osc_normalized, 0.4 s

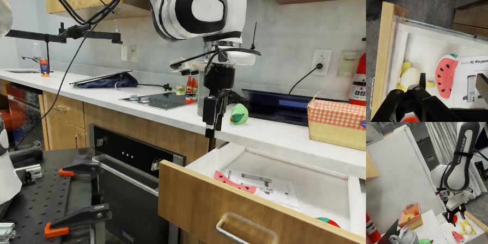R 497 -11 30, -1 -1 -100, 70 71 -1, 70. Camera 216 -472 205, 37 89 -27, 93 -37 6

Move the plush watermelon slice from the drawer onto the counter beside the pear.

[0.178, -0.137, -0.129, 0.019, -0.014, -0.092, -0.58]
